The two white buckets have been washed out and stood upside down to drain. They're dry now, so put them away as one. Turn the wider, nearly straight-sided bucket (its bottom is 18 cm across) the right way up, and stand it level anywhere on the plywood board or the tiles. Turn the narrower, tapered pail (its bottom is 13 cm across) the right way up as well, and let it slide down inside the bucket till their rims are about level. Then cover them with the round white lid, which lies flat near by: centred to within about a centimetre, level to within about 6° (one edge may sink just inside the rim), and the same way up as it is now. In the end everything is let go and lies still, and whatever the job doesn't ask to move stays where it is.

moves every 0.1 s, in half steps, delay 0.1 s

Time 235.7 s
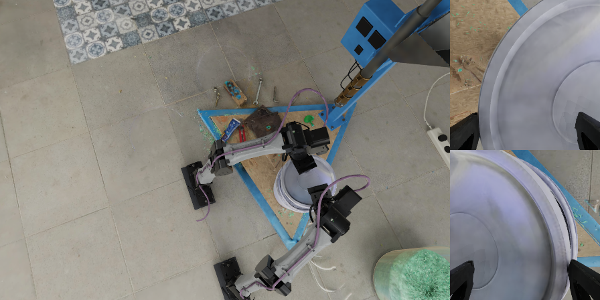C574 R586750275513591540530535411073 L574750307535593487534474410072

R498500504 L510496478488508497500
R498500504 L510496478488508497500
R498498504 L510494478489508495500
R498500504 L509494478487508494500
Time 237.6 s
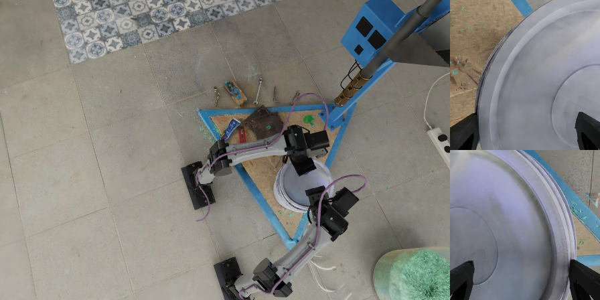C574 R586758274509592538529534411073 L576757306534593486534474410072

R503476499507500490500 L499478470490506493500
R503476499506500492500 L499478470490506493500
R501476498506500492500 L499478470490506493500
R501476498506500492500 L501478471490506493500
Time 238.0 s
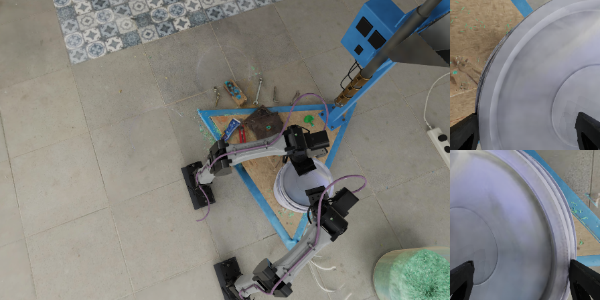C574 R586758274509592538529534411073 L575757306534593486534474410072

R501476498506500492500 L500480473490506493500
R500476500506500492500 L501486476491504496500
R497476501506498492500 L502492477491504496500
R496476503506498492500 L503496479490504497500
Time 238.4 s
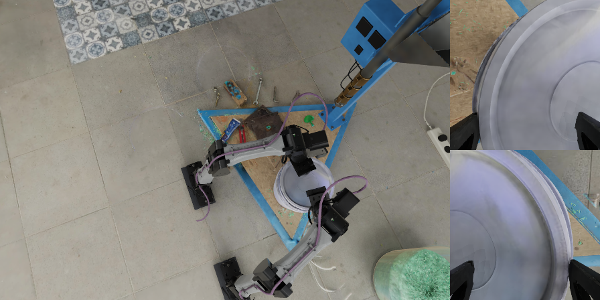C574 R586758273509592538529534411073 L575755305536592485533473410072

R496476503506498492500 L503496479492504498500
R496476503506498492500 L503496479492504498500
R496476503506498492500 L503496479492504498500
R496476503506498492500 L503496479492504498500
R496478503506498492500 L503496479492504498500
R498482504506498492500 L503496479492504498500
R501490507503498495500 L504498482492504498500
